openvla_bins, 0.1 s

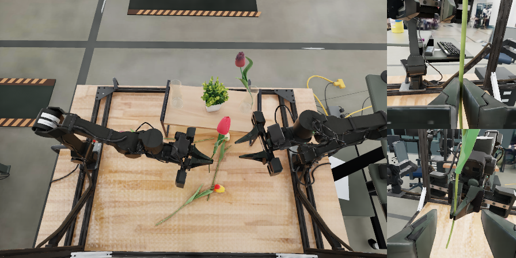R 138 59 691, -97 24 3, -21 -90 38, 40. L 49 101 739, 98 21 0, -18 86 -47, 3. Camera 1014, 1 -42 -91

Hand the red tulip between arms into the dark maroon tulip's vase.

128 128 128 128 128 128 126 130 127 128 132 130 127 0
